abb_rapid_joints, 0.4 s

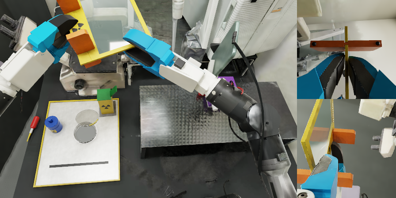R joints 8 61 -72 82 38 139, 349 -13 517, 67 74 9, 20 -7 -98, 39. L joints 14 75 -80 82 -48 -41, 436 116 512, 73 -65 22, -20 11 97, 5. Camera -3 10 856, 50 -12 -86, -14 -99 6
T_ROB_R: MoveAbsJ [7.9,60.8,-72.2,82.1,37.8,139.4], vmax, fine, tool0;
T_ROB_R: g_MoveTo 39.1;
T_ROB_L: MoveAbsJ [13.8,75.5,-79.7,81.6,-48.2,-41.5], vmax, fine, tool0;
T_ROB_L: g_MoveTo 5.0;

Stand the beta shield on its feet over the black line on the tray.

T_ROB_R: MoveAbsJ [4.7,66.2,-77.1,82.8,44.3,138.8], vmax, fine, tool0;
T_ROB_R: g_MoveTo 40.2;
T_ROB_L: MoveAbsJ [13.7,75.2,-79.7,81.6,-48.3,-41.7], vmax, fine, tool0;
T_ROB_L: g_MoveTo 0.0;
